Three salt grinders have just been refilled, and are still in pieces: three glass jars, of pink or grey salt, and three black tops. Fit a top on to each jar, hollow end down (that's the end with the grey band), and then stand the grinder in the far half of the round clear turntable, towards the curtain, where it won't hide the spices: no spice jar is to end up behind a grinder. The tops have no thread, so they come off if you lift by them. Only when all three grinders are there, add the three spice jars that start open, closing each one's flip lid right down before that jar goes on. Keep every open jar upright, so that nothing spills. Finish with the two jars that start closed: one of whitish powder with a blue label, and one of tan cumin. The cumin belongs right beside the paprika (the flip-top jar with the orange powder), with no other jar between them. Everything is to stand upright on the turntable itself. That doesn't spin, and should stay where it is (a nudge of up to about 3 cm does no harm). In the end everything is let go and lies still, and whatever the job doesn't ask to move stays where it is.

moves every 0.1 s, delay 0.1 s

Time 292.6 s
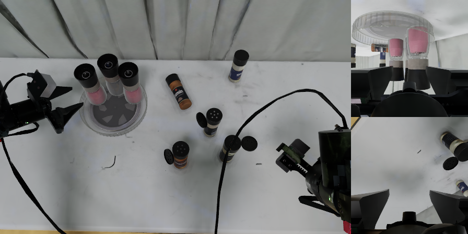C564 R563638283516588545424482562069 L432654336573538557438501579059

R486515506511491494500 L494477469498496503500
R492507506508494496500 L496484480499498502500
R491507506508495496500 L496485480499498502500
R488511505510493494500 L496483473498497502500
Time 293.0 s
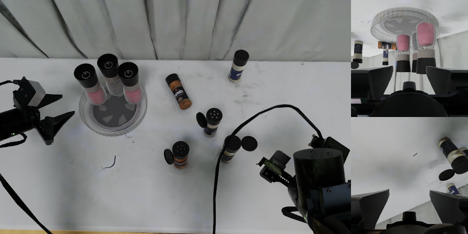C564 R559643284517582555418481553069 L431648327570542558436501577059

R485515504510491494500 L495477469498496503500
R491507506508495496500 L496484481499497502500
R490507506508495496500 L497485480498497502500
R488511505509493495500 L496483473497497502500
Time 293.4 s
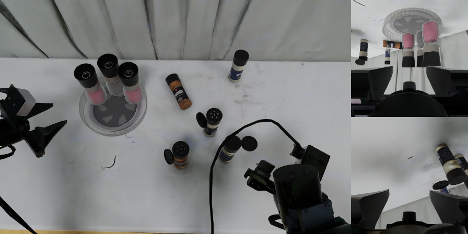C564 R554649284517576563412482544069 L430641318566546559433501574059

R485516504510491494500 L495477468498496503500
R490507506509495496500 L497485479499498502500
R489504507509495496500 L497486479498498502500
R487507507510493495500 L496483473497497502500
